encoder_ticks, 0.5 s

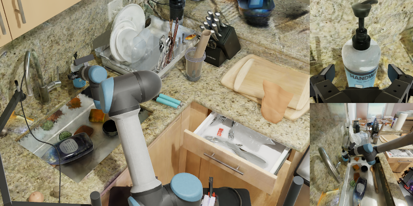R joints -156 -46 88 -189 -83 -4, 705 495 256, 71 45 -54, 54 -84 0, 85. Camera -903 99 1563, 73 1 -68, 2 -100 0
274,1522,3049,-103,1104,1997,85

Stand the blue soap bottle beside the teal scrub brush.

280,1569,2967,-66,1098,2002,85
